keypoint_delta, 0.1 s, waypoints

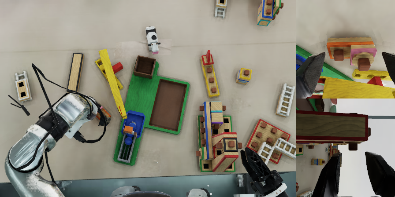R 230 758 109, -51 2 86, -1 -100 1, 36. L -150 898 250, 14 97 21, -72 -4 69, 81. Camera 928, 0 95 31, 100 0 0

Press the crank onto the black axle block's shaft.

R492499508501502501502493500 L500509502499504498505499491
